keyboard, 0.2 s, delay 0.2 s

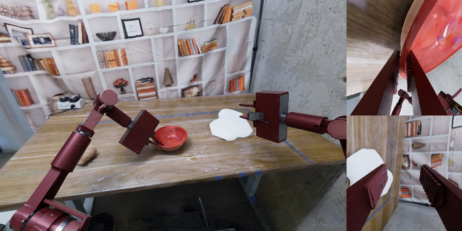R 282 319 579, -42 30 86, -14 -95 27, 41. L -55 483 552, 69 72 6, 50 -53 68, 7. Base. Camera 524, 0 51 86, 100 0 0

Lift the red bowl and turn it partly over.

R> x1 L> a3 r10 w1 i3 q1 j2 x7
